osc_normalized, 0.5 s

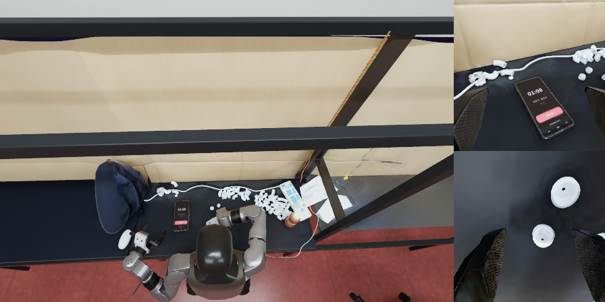R 212 -39 24, -1 -10 -100, 94 35 -4, 54. L 168 273 184, 89 -38 -23, -39 -92 4, 82. Camera -81 -13 1233, 53 -3 -85, -1 -100 2

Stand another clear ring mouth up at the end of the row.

[-0.019, 0.016, -0.042, 0.015, 0.010, 0.010, 0.08, 0.000, 0.000, 0.000, 0.000, 0.000, 0.000, -1.00]
